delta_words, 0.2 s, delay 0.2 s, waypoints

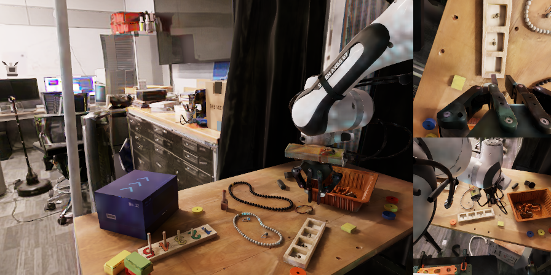R 299 371 709, 1 100 -2, -83 2 56, 15. Camera 466, -1 25 97, 100 3 0

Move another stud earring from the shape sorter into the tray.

R left 23 down 11 near 42 tipaway 1 cw 1 close 1
